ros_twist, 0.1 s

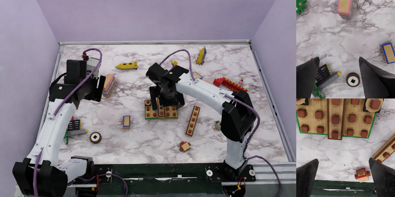R 264 -39 104, 20 1 -98, 14 -99 2, 85. L 295 276 201, 66 -7 -75, -23 -97 -11, 65. Camera -166 52 944, 50 -1 -87, -1 -100 0

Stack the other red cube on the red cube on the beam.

right_twist: {linear: {x: -0.075, y: -0.030, z: 0.012}, angular: {x: -0.01, y: 0.07, z: 0.22}}
right_gripper: {position: 0.086}
left_twist: {linear: {x: 0.000, y: 0.000, z: 0.000}, angular: {x: 0.00, y: 0.00, z: 0.00}}
left_gripper: {position: 0.065}
